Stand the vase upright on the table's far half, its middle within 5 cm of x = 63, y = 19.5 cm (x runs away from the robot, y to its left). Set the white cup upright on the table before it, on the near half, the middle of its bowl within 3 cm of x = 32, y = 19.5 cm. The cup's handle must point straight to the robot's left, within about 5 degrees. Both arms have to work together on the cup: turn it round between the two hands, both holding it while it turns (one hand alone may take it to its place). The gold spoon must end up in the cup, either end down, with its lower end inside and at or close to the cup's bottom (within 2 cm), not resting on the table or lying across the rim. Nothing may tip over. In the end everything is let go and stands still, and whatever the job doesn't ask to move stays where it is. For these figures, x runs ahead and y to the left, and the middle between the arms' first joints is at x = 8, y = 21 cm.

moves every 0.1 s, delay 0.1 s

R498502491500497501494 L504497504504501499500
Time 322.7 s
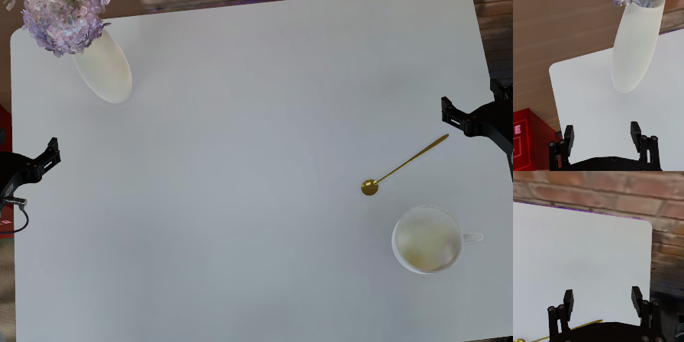C576 R584716333471560574593500536071e588706211 L424715315513559579599499484070e446707198

R496504482499495501494 L509495508508503498500
R494509466498491501486 L514493513513504496500
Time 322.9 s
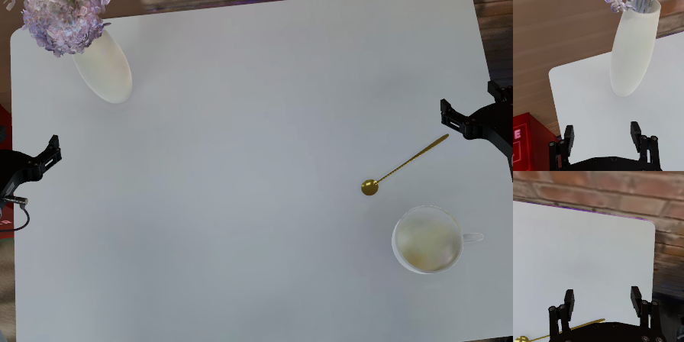C576 R583716330468560573592501539067e589706208 L426713317516554583598500482070e449707198

R491512455498487502489 L517491516516505495500
R492516446497486502481 L519491517517506495500
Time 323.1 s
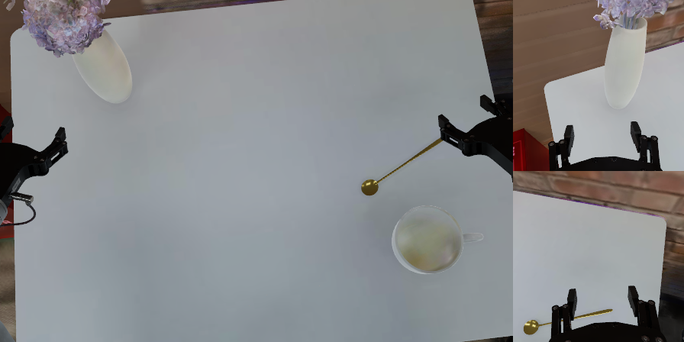C576 R581717324462560571589502546061e590705203 L428711320519546587598499479070e452708199

R492517443496485502486 L518491517517505495500e507501497
R492517445496485502481 L518490517517505495500e501500498
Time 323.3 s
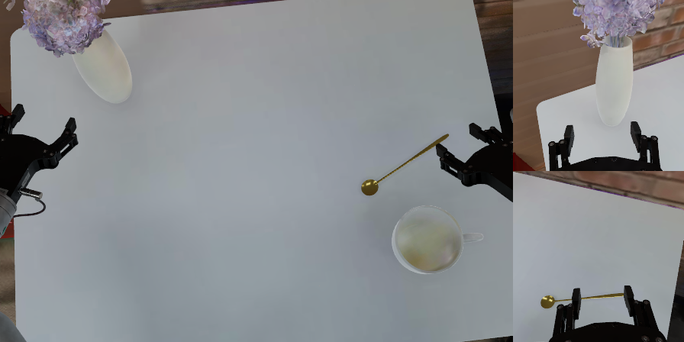C576 R578720311451560564581506558047e592702193 L433707324526530592596499474070e455708199

R493516448496486502487e522475460 L519494516516506496500
R494513459497490502487e524475467 L516494514513505496500
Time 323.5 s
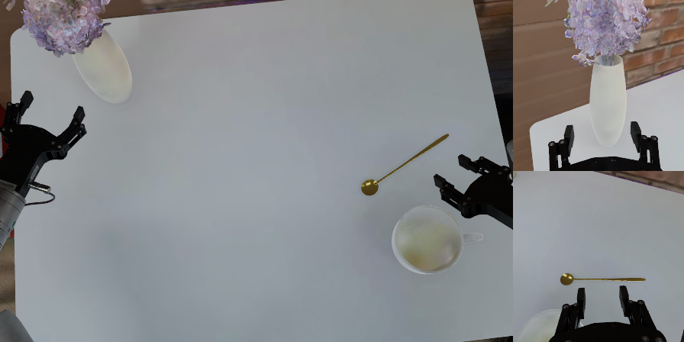C576 R576722303445559559577508564039e594699188 L436706327529521593595500470070e455708199

R498512469497493499493 L513495512510504496500e494500502
R499507484498496499500 L507497506506502498500e491499499
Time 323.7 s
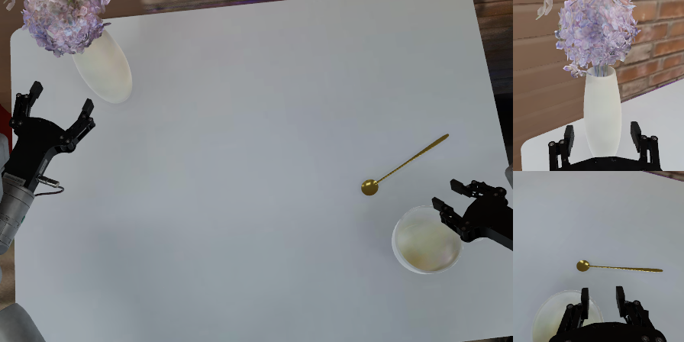C576 R575725295440560553572510569031e599694181 L439704330533509594594499467070e456708200

R499502494e506494496 L502502501
Re505496498
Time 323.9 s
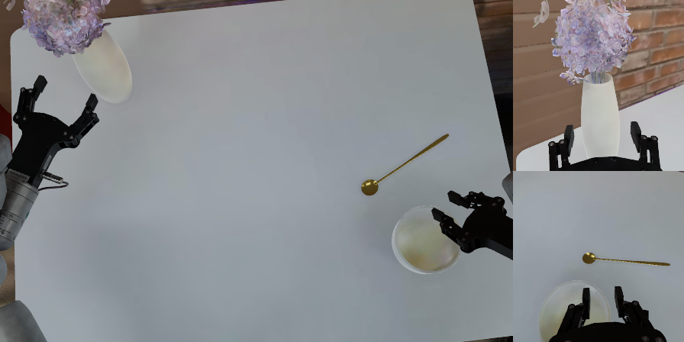C576 R575725294440560552571510570030e600693180 L440704330534509594594500466070e455708199

hold
hold
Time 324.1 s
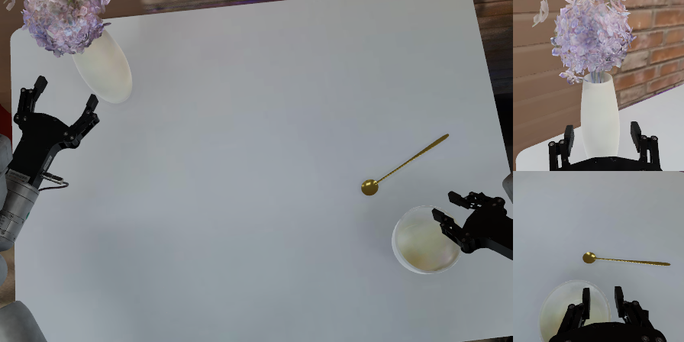C576 R575725293440561552571510570030e600692180 L440704330534509594594500466070e455708199

hold
L503502509
L506503518
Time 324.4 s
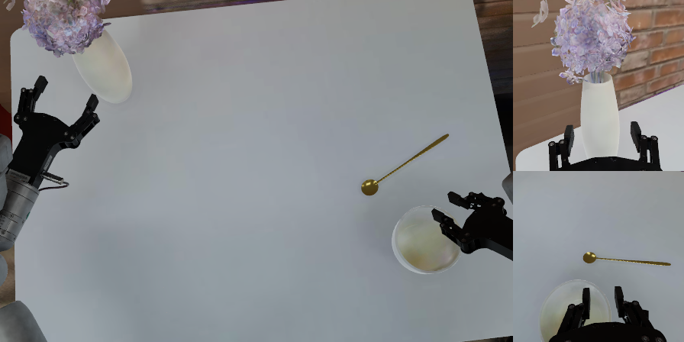C576 R575725293440561552571510570030e600692180 L440704331534509594594500466070e455708200

R504506498 L509502526
R507513497e512489494 L511502529e487498518
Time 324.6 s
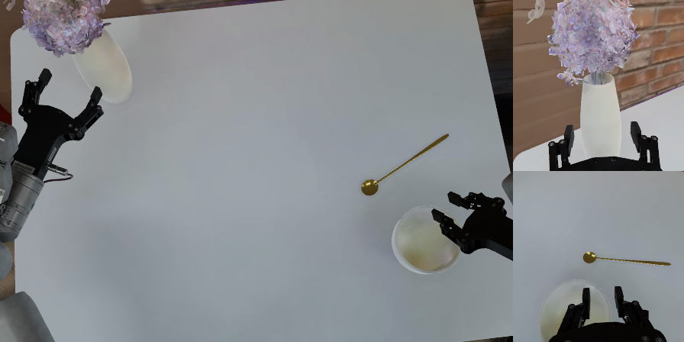C576 R575725293440561552570510570030e601692180 L441705335534509594594500466070e454708203

R507519497e513489494 L511501528e485497517
R505522496 L510502525
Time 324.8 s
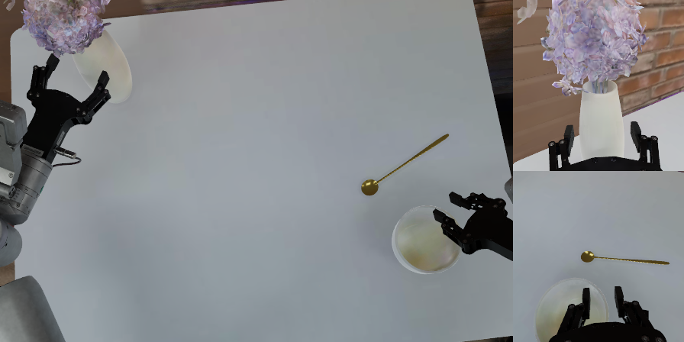C576 R576729293440560552570509570030e603690179 L444706342533509594594499466070e452708207

R502519498 L509500523
R501518499 L508500522
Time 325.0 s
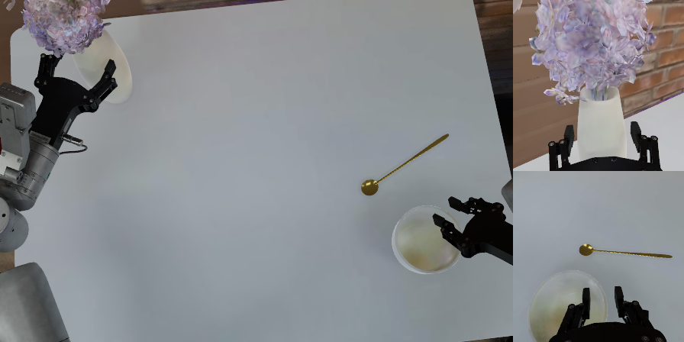C576 R577733292440561552570510571030e604689178 L446706346534509594594500466070e451707211

R500511500500501501469 L506500514500500500469e492497509
R500506500500501501469e505496499 L503499506500500500469e490498502
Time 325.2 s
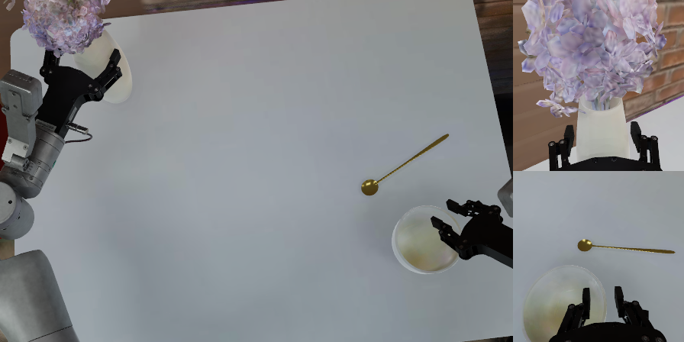C576 R576735292440561552570510570020e604689178 L447706350533508594594499466061e450707213

R501502501500500500480e507496500 L500501501500501500478
R501502498499499499494 L500501500500500500482
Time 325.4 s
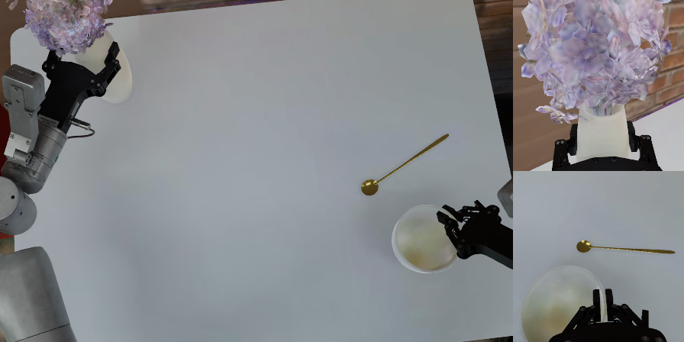C576 R576735293439560552570510570007e604689178 L447706350534508594594499466057e449707213

R501502499499500500494 L500501500500500500482
R501502499499500500494 L500501500500500500482
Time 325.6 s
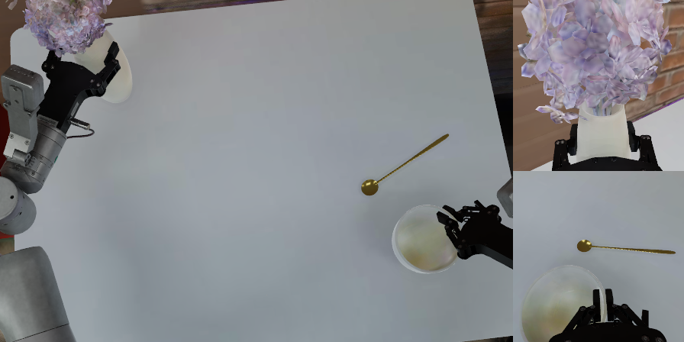C576 R576735293439560552570510570007e605689178 L447706350534508594594500466057e448707213

R498495498 L503495500
R495488498 L506490501
R492481499 L509484501
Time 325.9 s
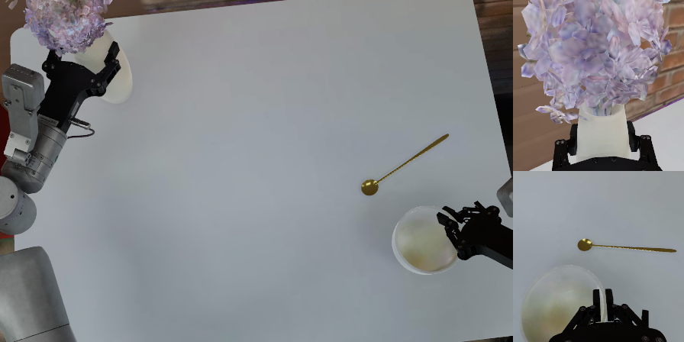C576 R576735292440561551571511570007e605689178 L447706350534509594594499466057e449707213

R491478499 L509479501
R494485500 L506483501e494499499
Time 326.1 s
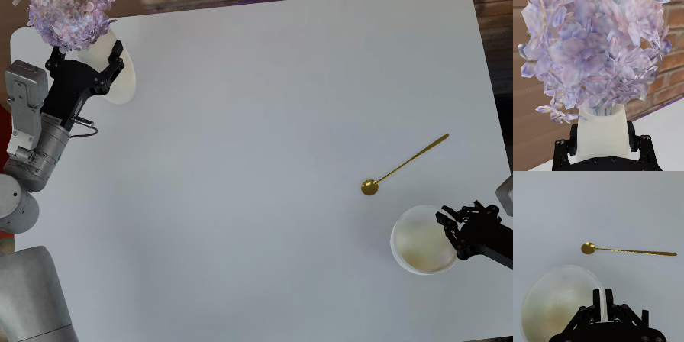C576 R575731292440561551571511570007e605688178 L449704350534510594594499466057e449707213

R497493500 L503490501e493499499
R499497501 L500494500
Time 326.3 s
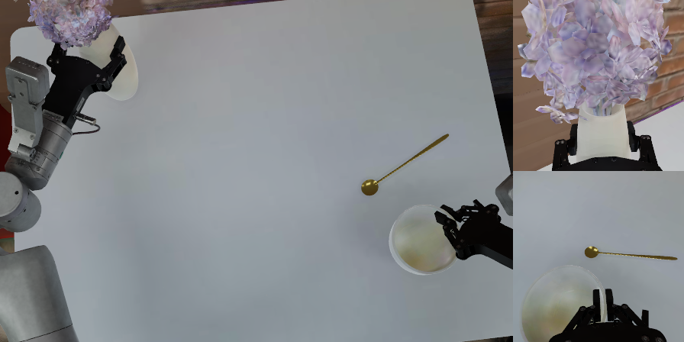C576 R574729292440561551570510570007e605688177 L450702350534509594594499466057e448707213

R499497501 L500493500
R499497501 L501493500
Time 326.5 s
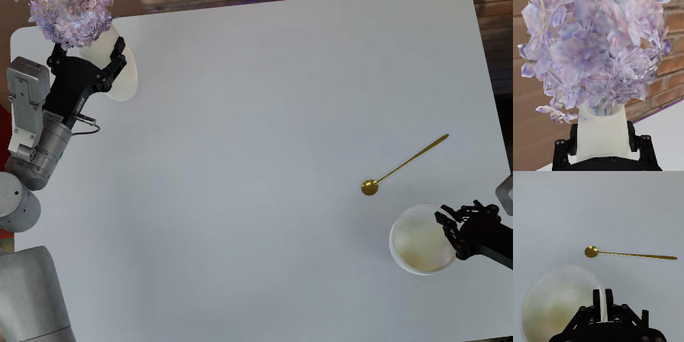C576 R574729292440561551570511570007e605688177 L450703350534510594594499466057e448706212

R499497501 L501493500
R499497501 L500495501
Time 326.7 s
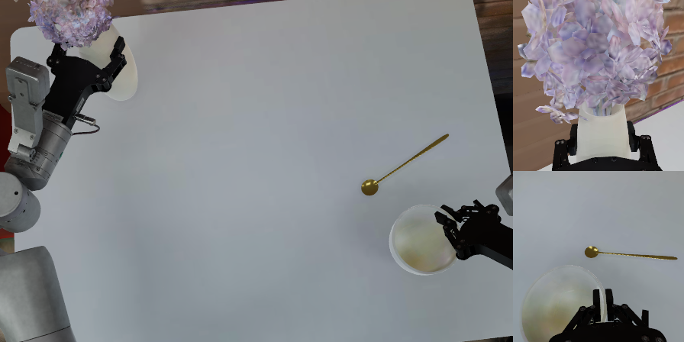C576 R574729292440561551570511570007e605688177 L450702350534509594594499466057e448706212

R499498501 L500497501
L500497501
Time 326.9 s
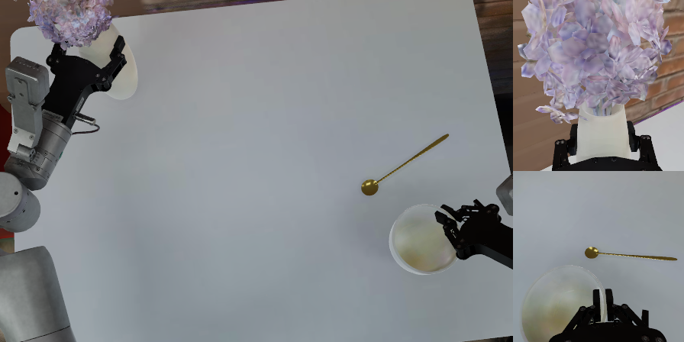C576 R574729292440561551570511570007e605688177 L450701350534509594594499466057e448706212

hold
hold
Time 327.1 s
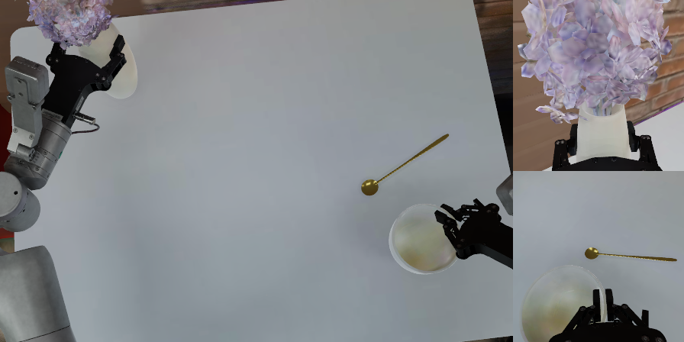C576 R574729292439561552570510570007e605688177 L450701350534508594594499466057e448706212

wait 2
R489500498 L511500500500501500490
R478500496 L521500501500502500490
R462501491 L540501502499504500490
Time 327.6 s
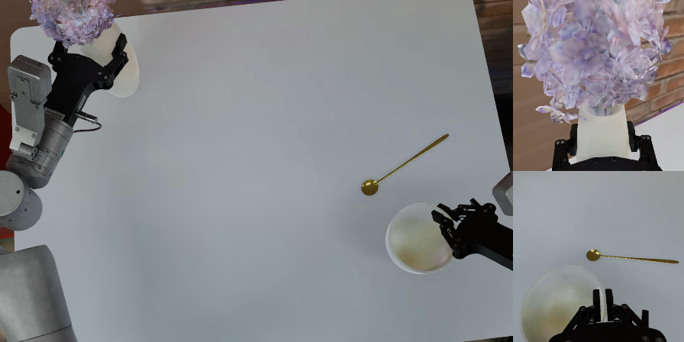C576 R570728291439560552570510570007e603688177 L454700350535508593594500465057e449707213

R452501489 L550502502499505500490
R443500488 L558501502500506500490e507501502
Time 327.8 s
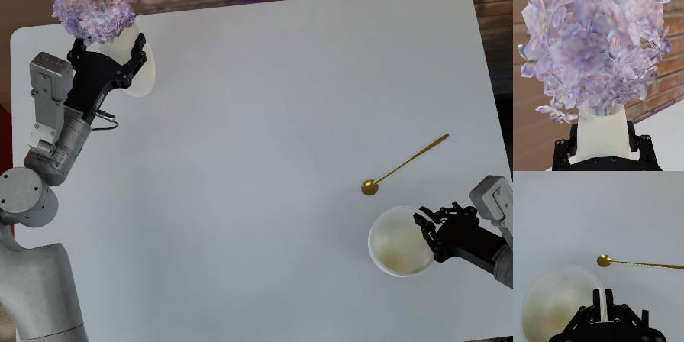C576 R563729290440561552571510570007e601689175 L461701351537509592593500463057e450707213

R442500490 L559502503500506500490e505500503
R441499489 L560502502500507500490
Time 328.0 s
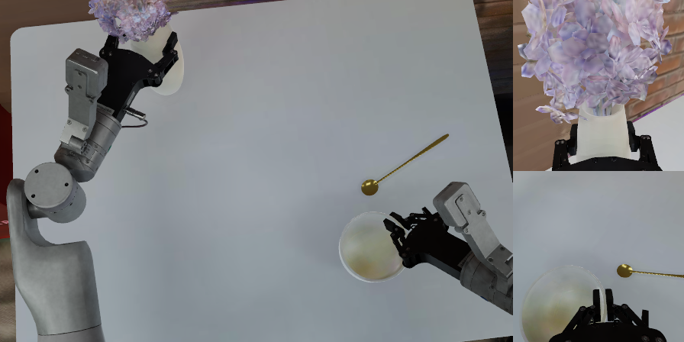C576 R552729288440561552571510570007e597690174 L472701351540509591591500459057e452707213

R441499490 L560500503500506500490
R442498490 L558500504500506500490
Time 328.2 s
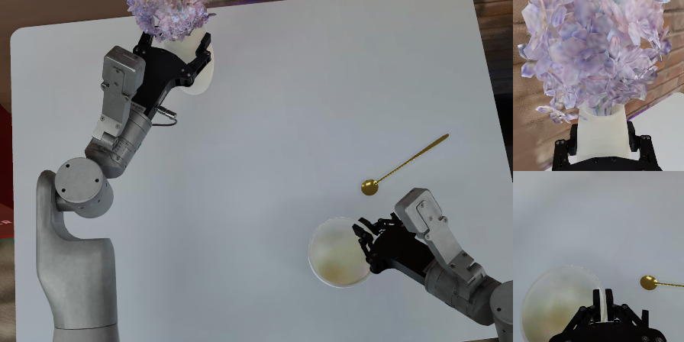C576 R538729286440561552571510570007e593691173 L487701352545509589589500455057e455707215

R444498490 L557500503500506499490e503498512
R455497490 L544500503500504499490e496497511
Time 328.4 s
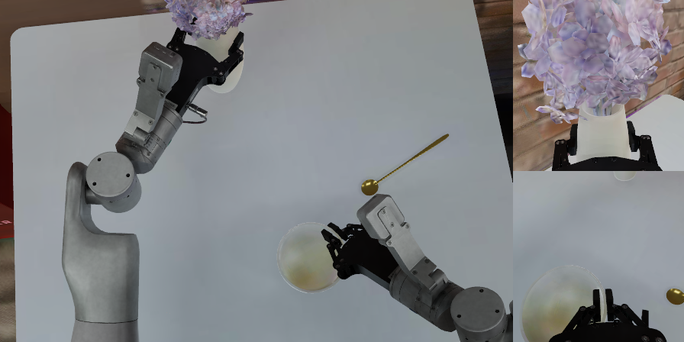C576 R530730285440561552571510570007e590692173 L495701352548508587588499452057e457707217

R466498489 L533502501500504501490
R484499494 L516502501
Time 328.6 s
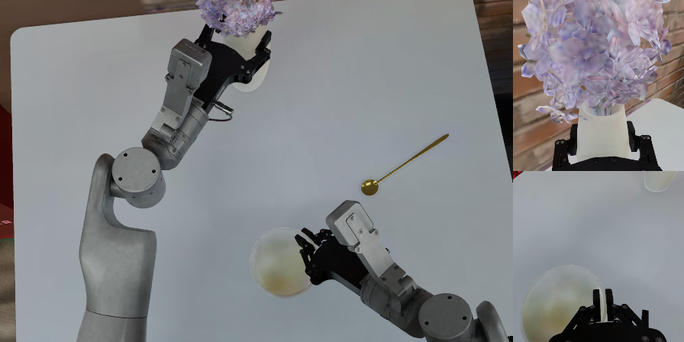C576 R521729283440561552570510570007e587693172 L503701353550508586586499449057e456706218

R494500497 L506501501
hold
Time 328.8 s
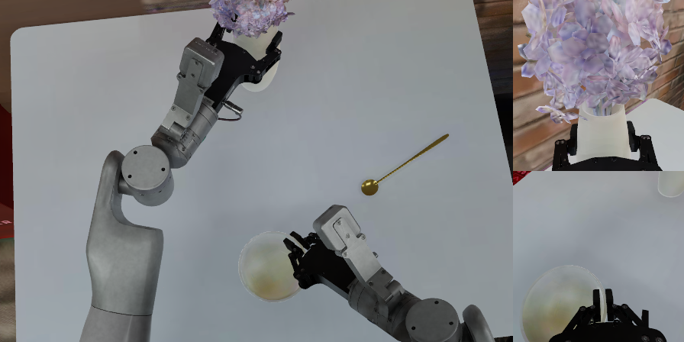C576 R518729282439560552570511571007e586693172 L506701353552508585586500448057e457706219

hold
hold
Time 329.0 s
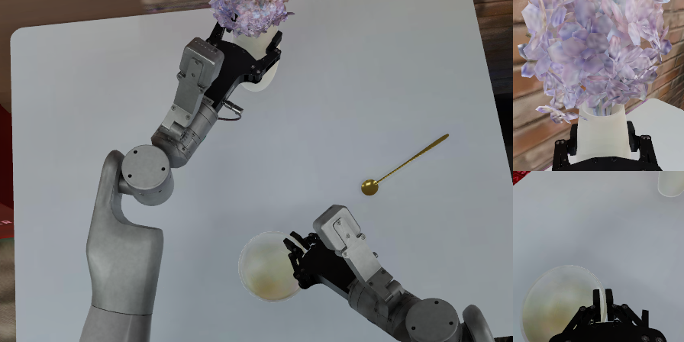C576 R518729282439560552570511570007e586693172 L506701353552509585586500448057e457706219

R500509500 L500508500
R500518500 L500515500
R501521498 L500517499
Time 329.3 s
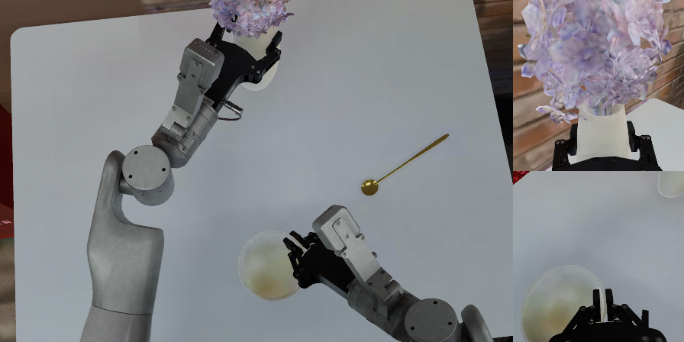C576 R518732282439560552570510571007e585693172 L506703353551508585586500448057e457706219

R501517498 L501515499e487499501
R501509499 L501508499e487498502
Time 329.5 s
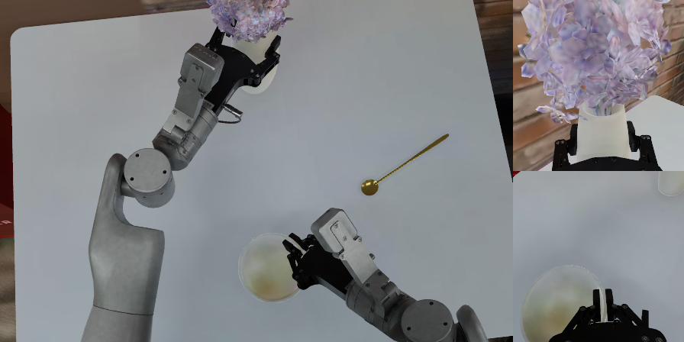C576 R518734282439560552570510571007e585693172 L506705353551508585586499449057e456706219

R501504499e506499501 L500505500
R501503499e506499501 L500502500499500500514
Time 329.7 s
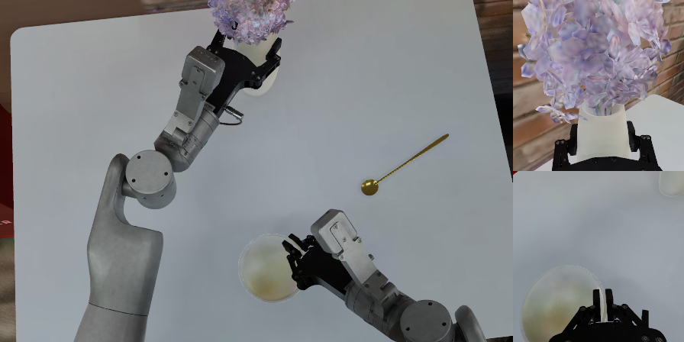C576 R518735282439560552570510570007e585693172 L506706353551508585586499448057e454706219

R501503499 L500502500499500500514
R501503499 L500502499499500500512
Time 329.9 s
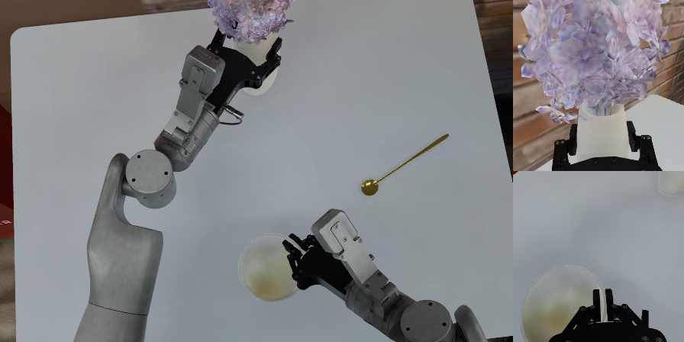C576 R518735282439560552570510570007e586693172 L506706353552508585586499448063e454706220

R501503499 L500504499
R501503499 L500504499
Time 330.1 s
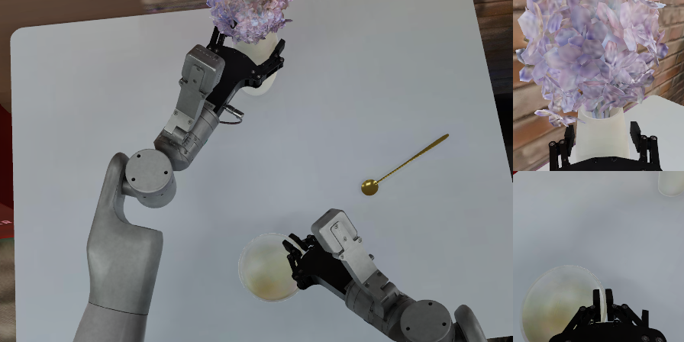C576 R518735282439560552570510570007e586693172 L506706353552508585586499448070e454706220

R501503499 L500503499
R501503499 L500503499
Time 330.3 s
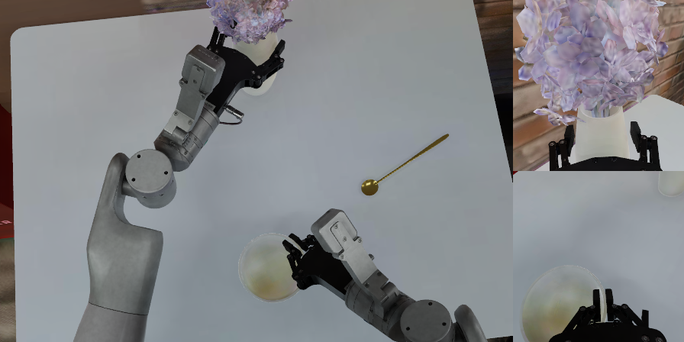C576 R518735282439560552570510570007e586693172 L506706353552508585586499448070e454706220

R501503499 L494501490
R501503499 L488499481
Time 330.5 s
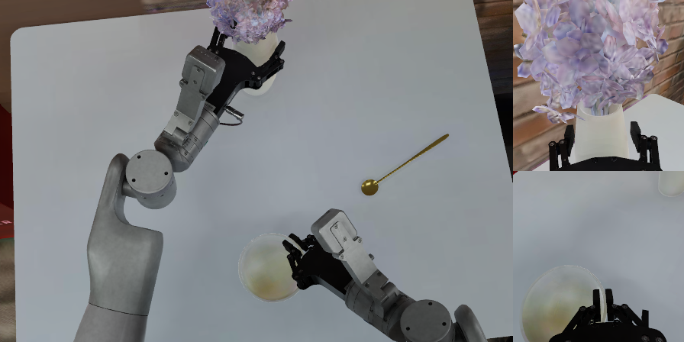C576 R518735282439560552570510570007e586693172 L506706352552509585586499448070e453706219

R501503499 L480498468500501501500
R501503499 L477498460500502501500e473501463
